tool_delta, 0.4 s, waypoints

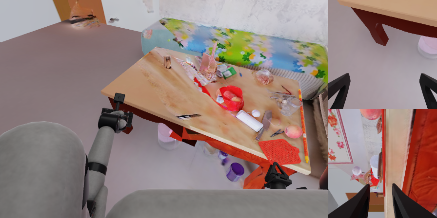R 520 721 336, 30 -1 95, -1 100 1, 28. L -213 593 524, -12 68 72, 98 21 -4, 89. Base. Camera 728, 1 72 70, 100 -1 0

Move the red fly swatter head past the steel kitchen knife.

R500500513500500500501 L500500500500500500499 B500500500
